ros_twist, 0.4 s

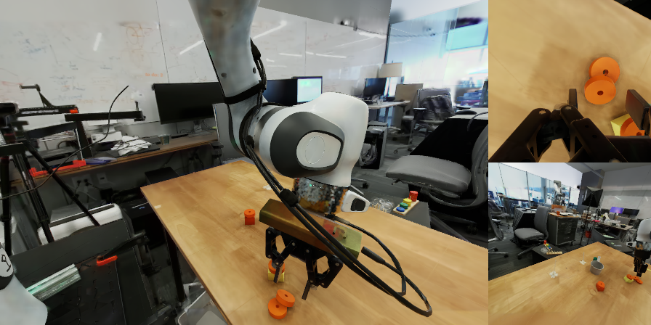R 435 -136 52, -25 6 -97, -41 90 17, 54. Camera 205 -357 403, 51 80 -31, 83 -55 -6

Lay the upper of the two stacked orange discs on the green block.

twist: {linear: {x: -0.001, y: 0.002, z: -0.004}, angular: {x: 0.00, y: 0.00, z: 0.00}}
gripper: {position: 0.054}
